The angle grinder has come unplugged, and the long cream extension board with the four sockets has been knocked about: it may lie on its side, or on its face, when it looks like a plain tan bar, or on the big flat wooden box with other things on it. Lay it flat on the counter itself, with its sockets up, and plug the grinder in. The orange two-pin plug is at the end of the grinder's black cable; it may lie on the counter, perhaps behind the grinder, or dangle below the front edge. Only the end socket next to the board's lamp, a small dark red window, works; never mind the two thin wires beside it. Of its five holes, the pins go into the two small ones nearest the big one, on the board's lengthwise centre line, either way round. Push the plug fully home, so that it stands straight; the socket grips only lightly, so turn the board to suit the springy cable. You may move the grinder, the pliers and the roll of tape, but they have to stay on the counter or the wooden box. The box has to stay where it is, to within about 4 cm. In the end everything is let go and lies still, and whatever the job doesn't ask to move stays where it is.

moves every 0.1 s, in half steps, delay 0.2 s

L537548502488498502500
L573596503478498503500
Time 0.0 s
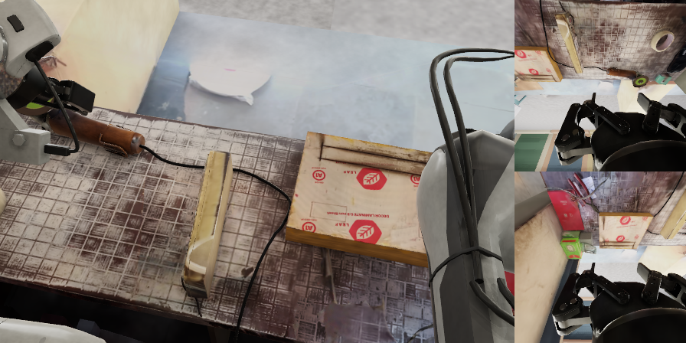C555 R576638349510586550402500521087e530598203 L428642376507588547402499518087e416596227

L606636506468496503500
L627656511464496503500
L632662514462494502500
L632662518460494502500
L632660518460494502500
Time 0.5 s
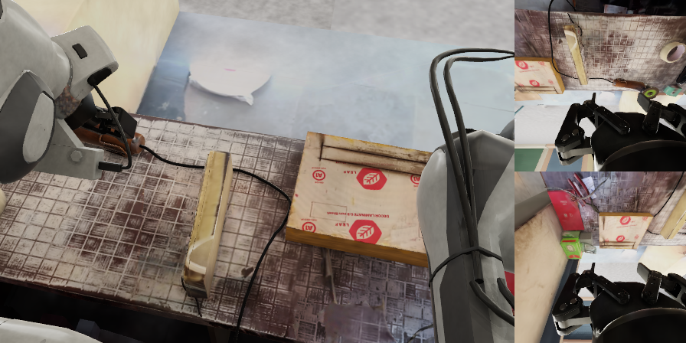C555 R576638349510586550402500521087e530598203 L441661375504594534402498518087e418589236

L633660520458494504500
L633656522460494504500
L633656526460492502500
L607654524468492501500
L583654524476494500500
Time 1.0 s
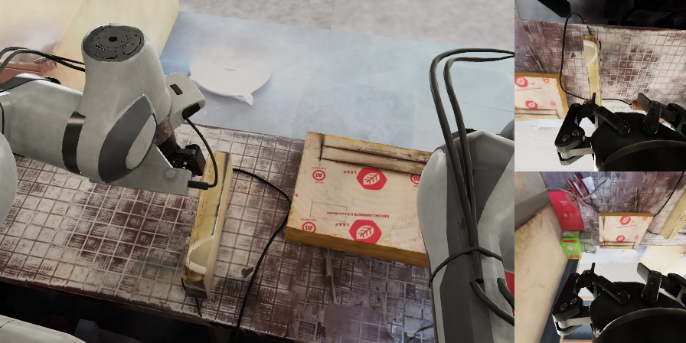C555 R576638349510586550402500521087e530598203 L462690375500599512401498517087e425573267

L552610520486494498500
L531564516492496499500
L520522513
L516496514
L512488510
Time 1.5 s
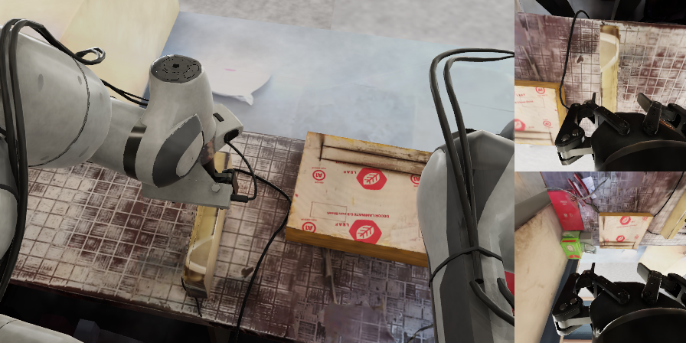C555 R576638349510586550402500521087e530598203 L473713376500600499401500515087e434571296

L511490506
L509494503
L504496499
hold
hold
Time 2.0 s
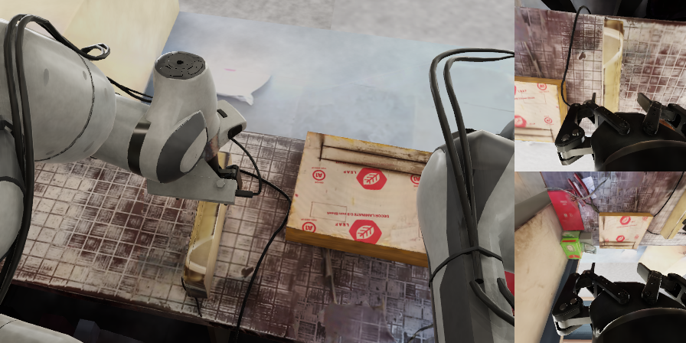C555 R576638349510586550402500521087e530598203 L474712378500600500401500514087e435571298

hold
hold
L502526498
L504550499
L508576501
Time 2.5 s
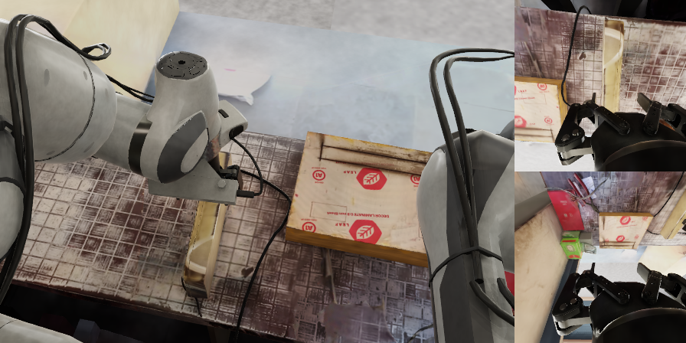C555 R576638349510586550402500521087e530598203 L474712378500600500401500514087e435571298

L513594504
L512588502
L510576502
L509550505
L507528509
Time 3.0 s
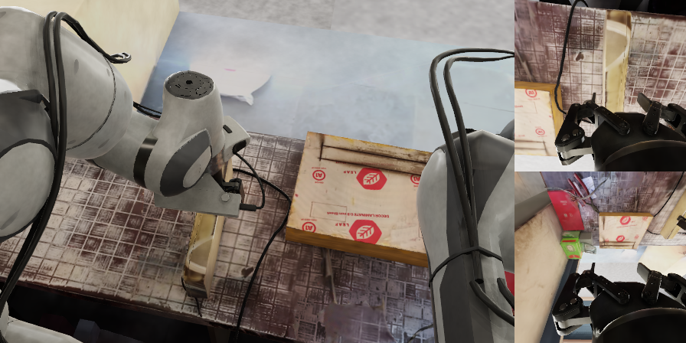C555 R576638349510586550402500521087e530598203 L475723377499600499401499514087e437573307

L506514511504500497460
L504506512504500497460
L501506508502500498460
L499506504502498498460
L498504502500500498460
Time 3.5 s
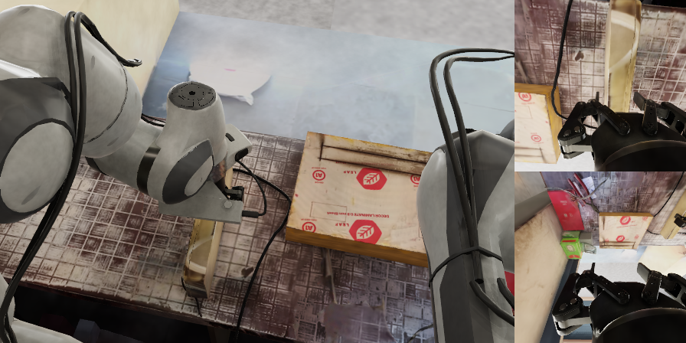C555 R576638349510586550402500521087e530598203 L476727378499600500401499514070e439575312

L498504500500500500460
L500502498500500500460
L500502498500500500460
L500502498500500500460
hold
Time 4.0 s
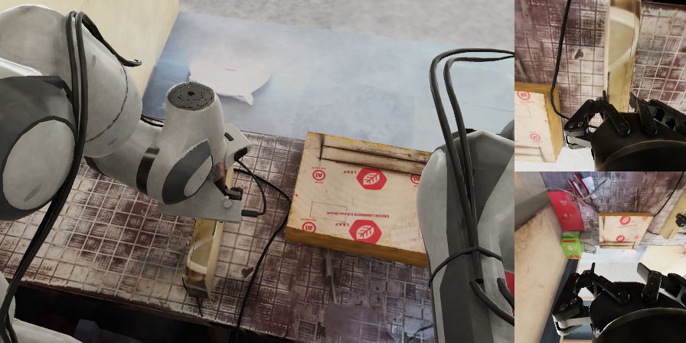C555 R576638349510586550402500521087e530598203 L476727378500600500401500514049e439575312

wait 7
L493478497500496500490
L488456498500494500490
L436454494500466500490
L383452488500440500490
L338454484500418500490
L313454480502408500490
L311454478504404499490
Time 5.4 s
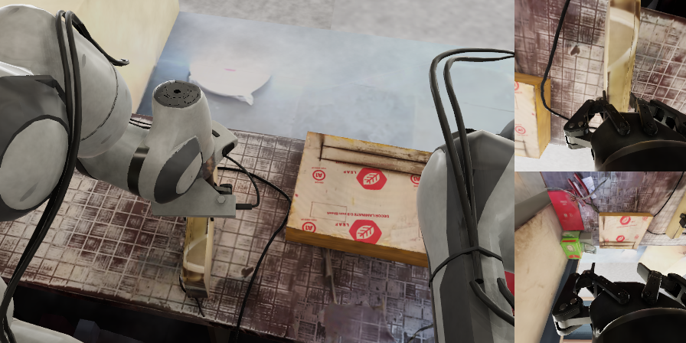C555 R576638349510586550402500521087e530598203 L468727378500600499400500497049e437574311

L316456478504404499490
L327458480506406499490
L334460483506410501490
L351468489501432508490
L364474495496454513490
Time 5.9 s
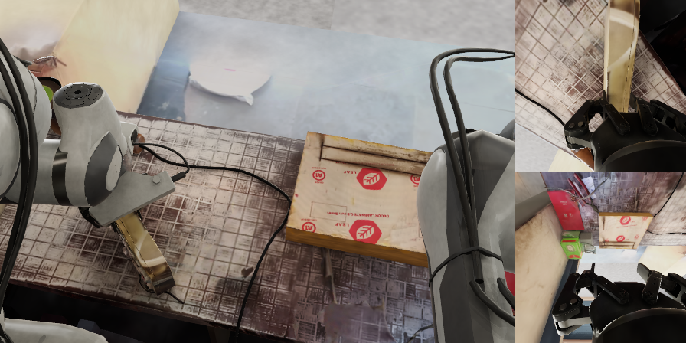C555 R576638349510586550402500521087e530598203 L432726375500600496419498441049e428572305

L416476509480476525490
L465474522463488536490
L500476540452494544490
L521480556447498549490
L525488559443498551490
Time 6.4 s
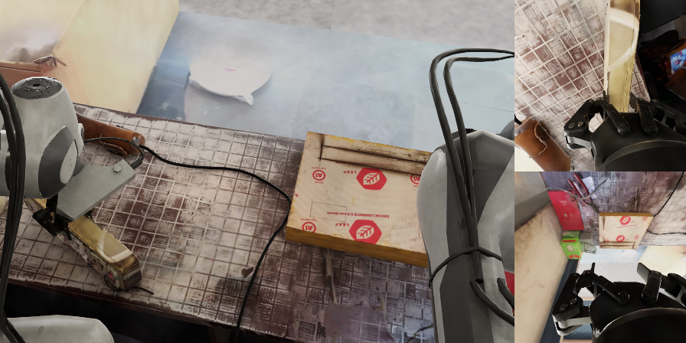C555 R576638349510586550402500521087e530598203 L413726371489598484437481424049e425573307

L523496557439498554490
L517504556437498554490
L514506554437498554490
L505500546456498541490
L500498536474498526490
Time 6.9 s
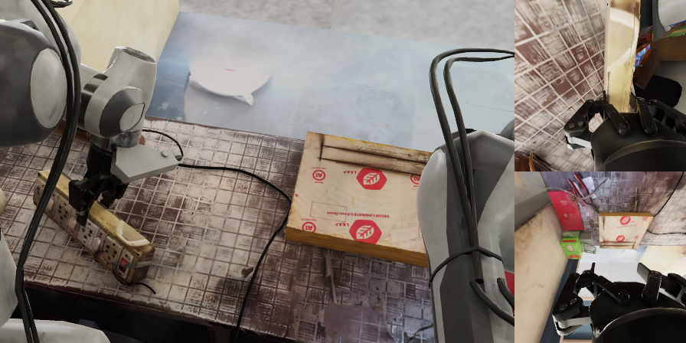C555 R576638349510586550402500521087e530598203 L418726377462579451449438440049e431583329

L496496527488498512539
L491494522497498505539
L491494518500498502539
L492488513500498502531
L493484507500498502522
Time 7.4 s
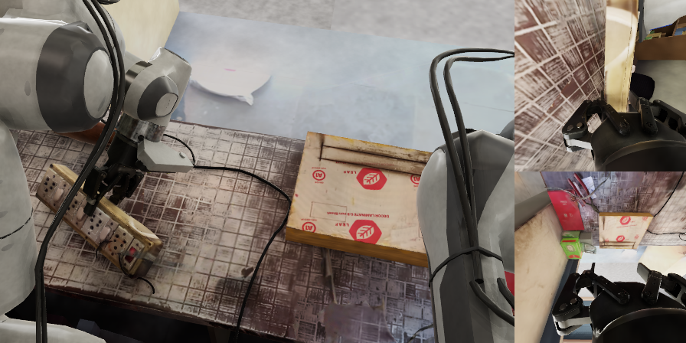C555 R576638349510586550402500521087e530598203 L419728381452564440459423451061e435594343

L494482503500500500513
L498484498
L499486494
L501488492
L503490493
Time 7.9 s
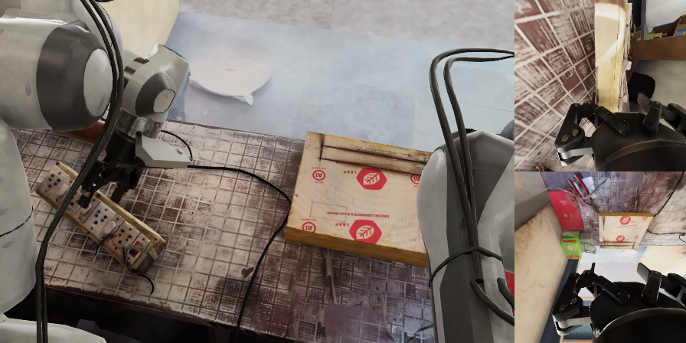C555 R576638349510586550402500521087e530598203 L418728383452565440460424449088e435595344

L503492493
L503494493
L501498494
L501500494
L499502494
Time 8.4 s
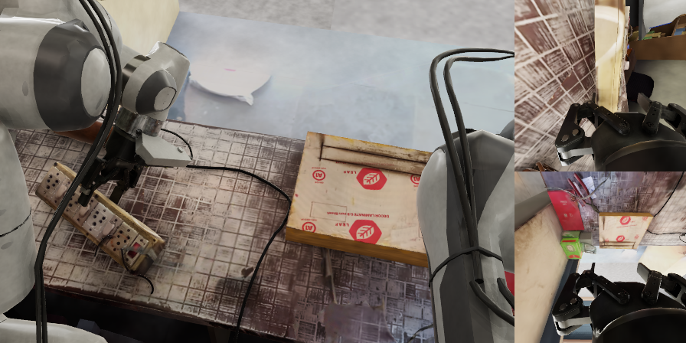C555 R576638349510586550402500521087e530598203 L418726383452564440460423450088e435594344

L499504494
L507510503
L512516512
L520518523
L525522533
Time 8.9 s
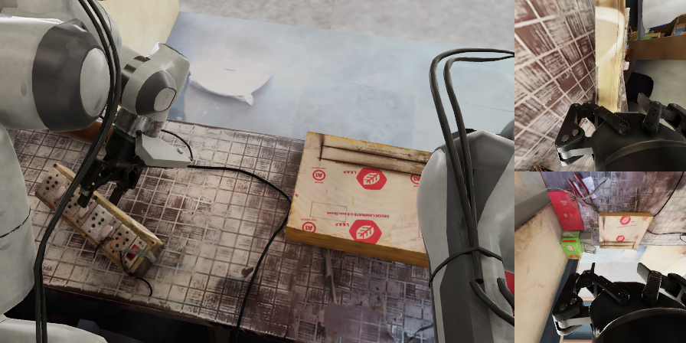C555 R576638349510586550402500521087e530598203 L418726382452564440460423450088e435594343

L531516544
L536510551
R445546496484502504500 L539472555500500498500
R392590492471504507500 L541436554499504494500
R343628490457506511500 L538426553505522479500
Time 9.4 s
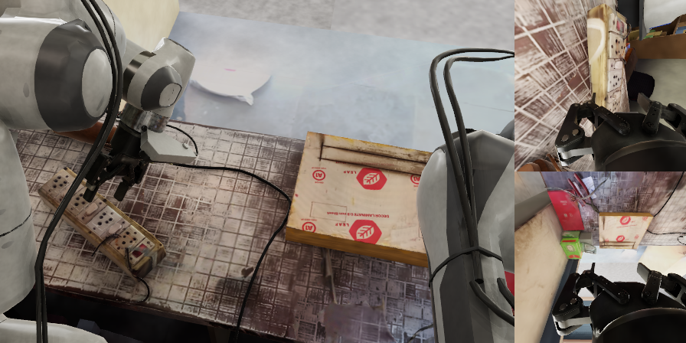C555 R575638349510586550402500521087e531598204 L421725386451565441459424450088e435594343

R322644489451508512500 L534424551511540464500
R318648487450508514500 L527432546516558449500
R320648487448510514500 L520440539521570438500
R320648487448510514500 L511446533524576434500
R318648487446510514500 L506448527526580431500
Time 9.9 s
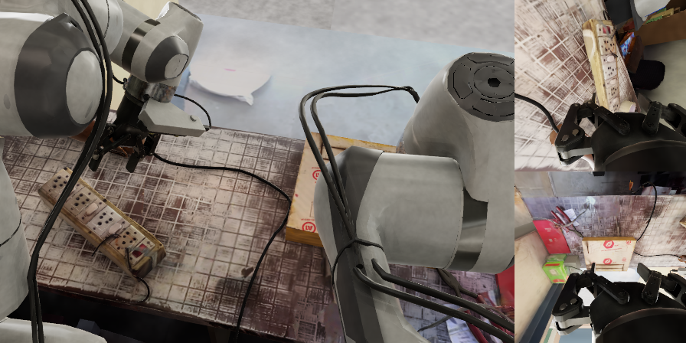C555 R547661347506596527403500523087e533592210 L427712396453575454437435457088e435587335

R315646494446510514500 L510448525526580429500
R312644503446510514500 L514446526525582427500
R321648507450510516500 L516446528528582429500
R329652506452510515500 L517448530526578433500
R378612509465508511500 L510462527523558450500
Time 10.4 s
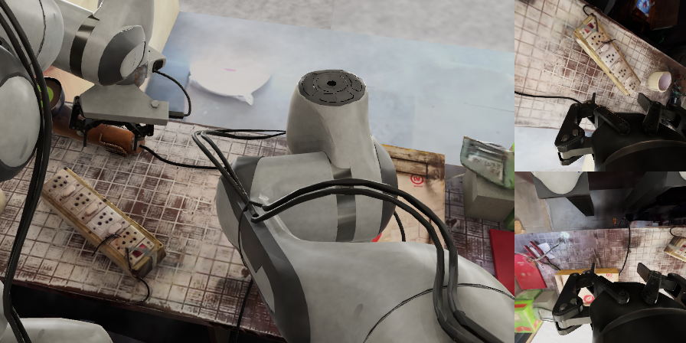C555 R515689341500600496404501526087e536576235 L428701402476596485403475493088e430574313

R415614503477508510500 L505478521516534471500
R445618494487508506500 L507494517510516486500
R465588493494506503500 L511504517507508491500
R477554493 L513508516505504493500
R486522500 L511506517503500493500
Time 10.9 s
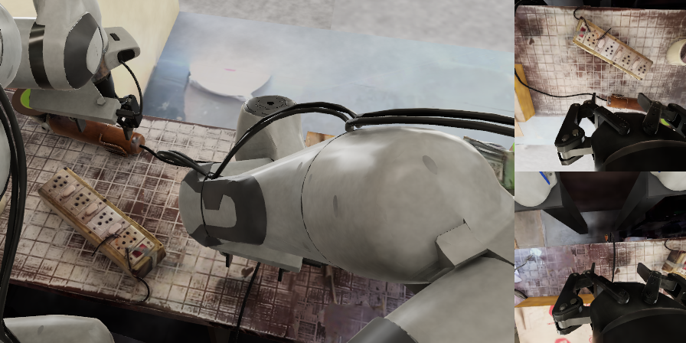C555 R497712340494597477404501529087e535571269 L429694404497600498402498520088e428571301

R493502507 L511504519503500493500
R495494509 L509504517
R495492509 L506506513
R497494507 L503506510
R500496502 L501506508
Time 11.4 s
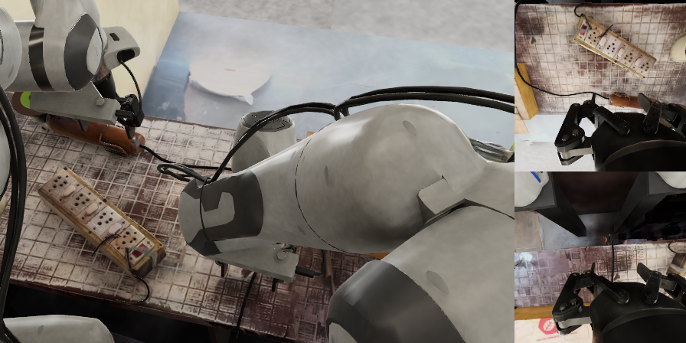C555 R495717339493597476404500530087e535571276 L430695405500600500402500521088e428571301

R502496502 L501504508
R504498499 L501500506
R504498499 L501498506
hold
hold
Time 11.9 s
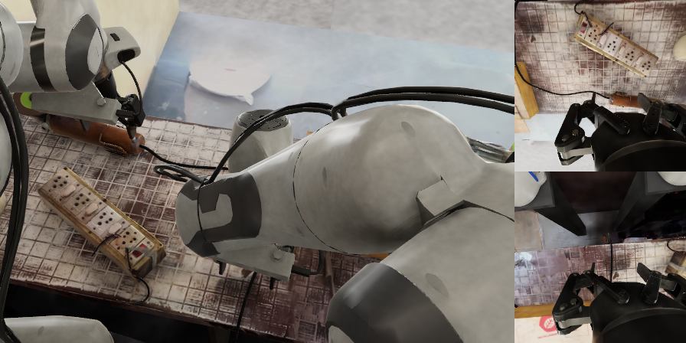C555 R495717340493597477405501530087e535571276 L430696406500600500402500521088e428571302

hold
R504500497 L499498496
R503500495 L499500496
R503500495 L499500496
L499500496
L499500496
L499500496
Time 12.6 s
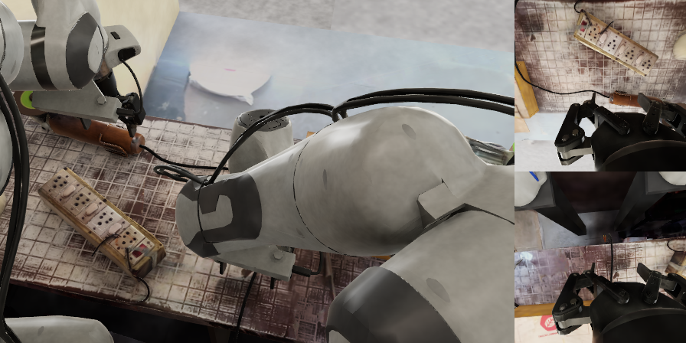C555 R495717340494597477405501530087e535571276 L430695406500600500402500521088e428572302

L499500496
hold
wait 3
R495528493498500502460 L495496493504516487500
R492554485498500502460 L492496487508534472500
R487574482498500502460 L487494482512548460500
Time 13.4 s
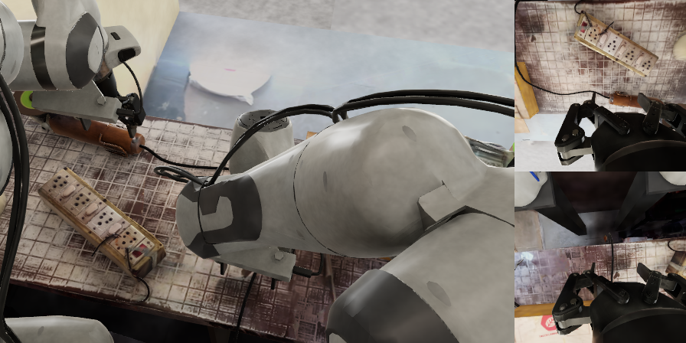C555 R495717340494597477405501530086e535571276 L430695406501600500402501522088e428571302

R485586480498500502460 L482492474513554455500
R483586482498500502470 L481490470515558455500
R484584486498502502480 L485488470515558455500
R484570490498502502489 L486488472517558455500
R485558494 L486488476515558455500
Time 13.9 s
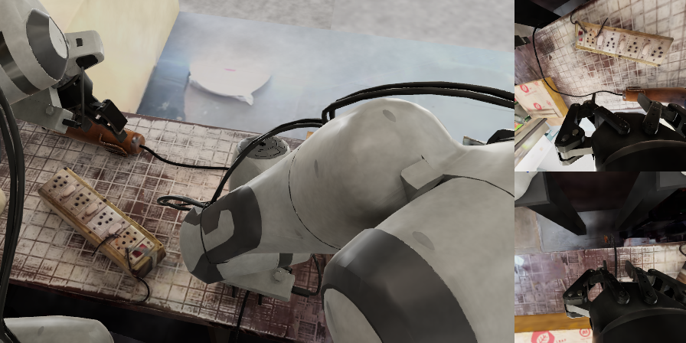C555 R495727336494597478404501529040e535573283 L429695403528596501417524550088e425571302

R488540500 L483490482515558453500
R490526503 L482494487515558453500
R493516505498502500466 L478500491513558453500
R493512507498502500466 L478506491513558453500
R493510507498502500469 L477508493511558454500
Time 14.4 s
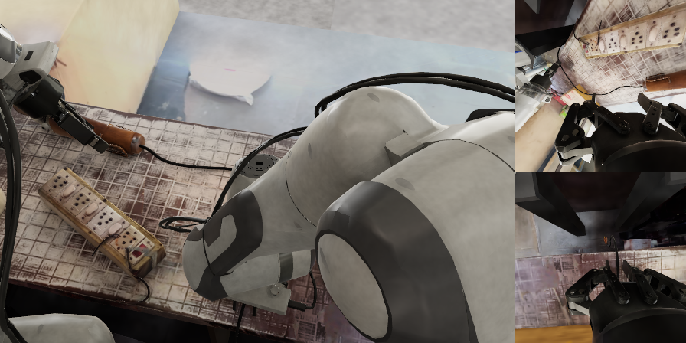C555 R494734334493597477404500529032e535575291 L427692397556583494452538579088e422572305

R493508507498502502479 L477510493511558454500
R497506505498502502489 L475510494511558454500
R498504502500500500494 L475510494511558452500
R500478502500500500494 L478512501505540467500
R500452500500500500494 L479514505501524482500
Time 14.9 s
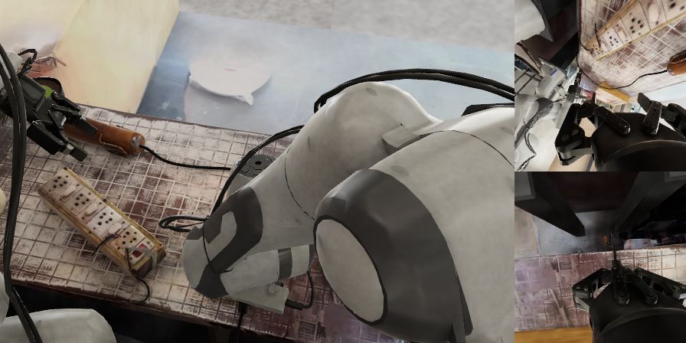C555 R493735335493597477405500530006e535576293 L425690393573564475498538593088e416578319

R496414503499494504494 L485514506499512494500
R492376503497490507494 L488508502498506500500
R488342502494482511494 L488504500
R488322498492476513494 L488504498
R487312494490472516494 L487506496
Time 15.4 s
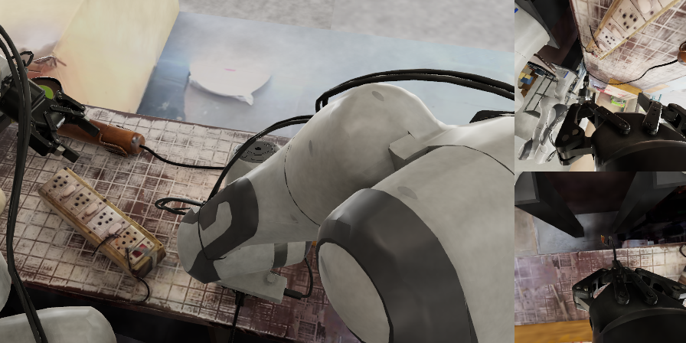C555 R491728337491596475404499529006e535574287 L424691394576556468514534593088e413583328

R487312492491472518494 L491506495
R485316492489472520494 L495506497
R482320491487472522494
R478324489487470522494
R474326488486470524494
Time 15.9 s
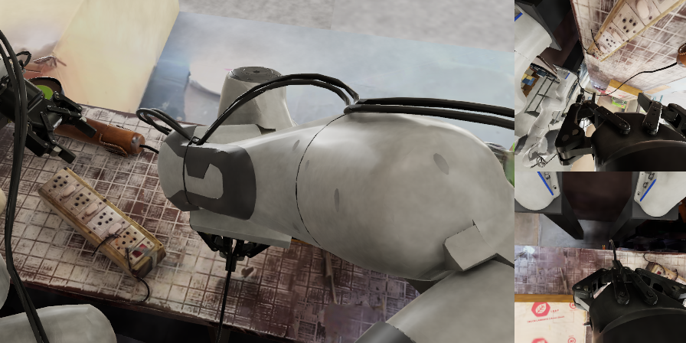C555 R488697340488594469402493516006e535571267 L423692393576556466515535592088e412583329

R468328489486470524494
R464326489486472524494
R460328492486472524494
R457328495486474524494
R451328499486474524494
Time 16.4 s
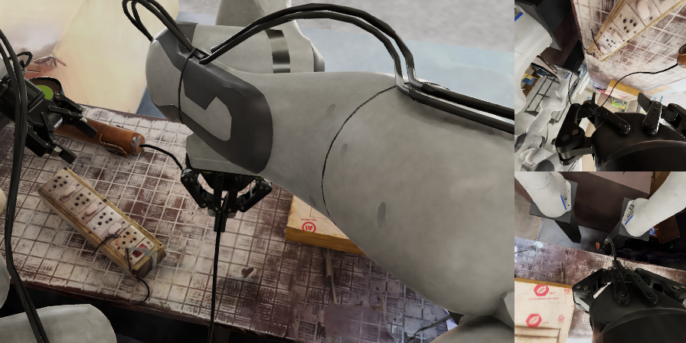C555 R484668342484591461401483502006e537570262 L423692393575556466515536592088e412584329

R446330502484474525494
R442334507482476527494
R439336511482476527494
R447346522482480527494
R452354532484484525494
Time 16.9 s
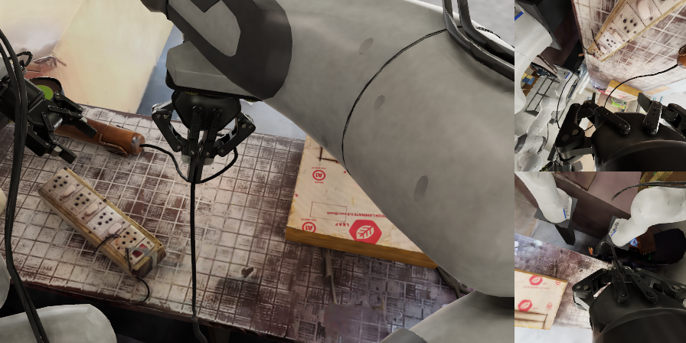C555 R477639344479587455404473493006e538570266 L423692393575556466515536592088e412584329

R469382549485494522494
R483406563487502520494
R502436579489512520494
R514454589489518520494
R523466598491524520494
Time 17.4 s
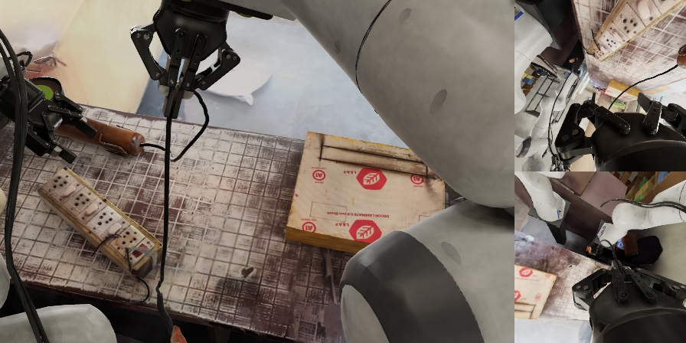C555 R472620355470582452408462492006e538572279 L423692393575556466515536592088e412584329

R528470603493526519494
R526470605495528521494
R521470610499530520494
R519470612499532520494
R519470612501532520494
